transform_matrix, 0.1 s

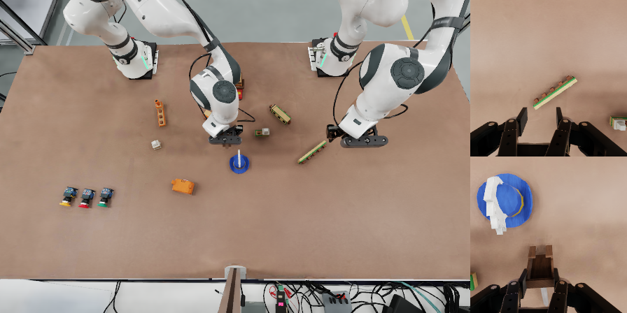R 423 -30 67, -6 -4 -100, 0 -100 4, 39. L 502 388 203, 0 -1 -100, 2 -100 1, 46. Camera 826 28 928, -33 -2 -94, 0 100 -2
right matrix: 0.998 0.003 -0.058 0.423 0.001 -0.999 -0.041 -0.030 -0.058 0.041 -0.997 0.067; gripper: 0.039
left matrix: 1.000 0.020 -0.002 0.502 0.020 -1.000 -0.007 0.388 -0.002 0.007 -1.000 0.203; gripper: 0.046

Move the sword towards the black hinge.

right matrix: 0.998 0.002 -0.059 0.424 0.001 -1.000 -0.016 -0.018 -0.059 0.016 -0.998 0.058; gripper: 0.000
left matrix: 1.000 0.019 -0.002 0.502 0.019 -1.000 -0.007 0.388 -0.002 0.007 -1.000 0.203; gripper: 0.045
